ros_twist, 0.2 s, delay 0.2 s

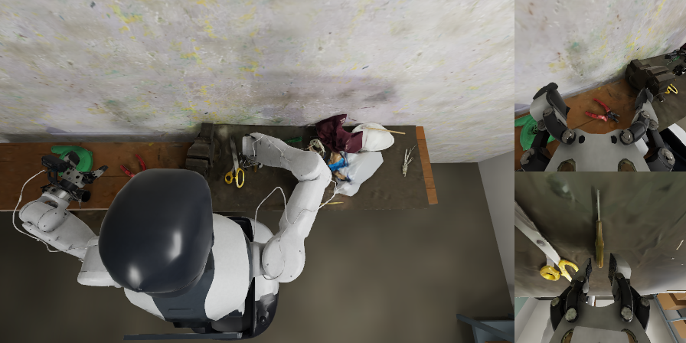R 420 -168 37, 0 0 -100, 0 -100 0, 31. L 351 452 354, 89 -37 -26, -38 -92 1, 120. Camera 75 -176 1242, 24 0 -97, -1 -100 0

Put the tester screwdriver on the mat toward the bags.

right_twist: {linear: {x: -0.003, y: -0.001, z: -0.033}, angular: {x: 0.00, y: 0.00, z: 0.00}}
right_gripper: {position: 0.031}
left_twist: {linear: {x: 0.000, y: 0.000, z: 0.000}, angular: {x: 0.00, y: 0.00, z: 0.00}}
left_gripper: {position: 0.120}
